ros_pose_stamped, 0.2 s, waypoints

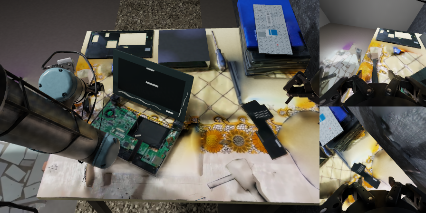R 413 -324 124, 13 5 -99, -62 -77 -12, 87. L 548 318 34, 56 16 -82, 28 -96 0, 87. Camera 1 4 716, 59 7 -81, 4 -100 -6
right_pose: {position: {x: 0.4128, y: -0.3244, z: 0.1245}, orientation: {x: -0.939, y: 0.335, z: -0.055, w: 0.044}}
right_gripper: {position: 0.0873}
left_pose: {position: {x: 0.5479, y: 0.3179, z: 0.0338}, orientation: {x: -0.943, y: -0.134, z: -0.301, w: 0.042}}
left_gripper: {position: 0.0873}

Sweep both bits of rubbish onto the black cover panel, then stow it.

right_pose: {position: {x: 0.3891, y: -0.3000, z: 0.0603}, orientation: {x: -0.998, y: 0.060, z: -0.026, w: 0.013}}
left_pose: {position: {x: 0.5476, y: 0.3176, z: 0.0341}, orientation: {x: -0.944, y: -0.134, z: -0.297, w: 0.042}}
